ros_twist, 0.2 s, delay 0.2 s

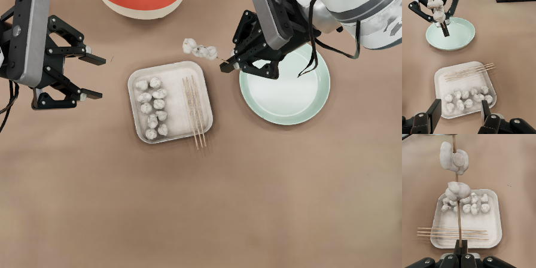R 263 -88 119, -26 65 -71, 96 26 -11, 3. L 219 132 175, -3 -71 -70, -100 5 -1, 53. Camera 1 -1 858, 19 -5 -98, 0 -100 5

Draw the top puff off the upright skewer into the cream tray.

right_twist: {linear: {x: -0.005, y: 0.045, z: -0.016}, angular: {x: 0.85, y: 0.24, z: 0.33}}
right_gripper: {position: 0.000}
left_twist: {linear: {x: 0.077, y: -0.203, z: 0.112}, angular: {x: 0.00, y: 0.00, z: 0.00}}
left_gripper: {position: 0.052}
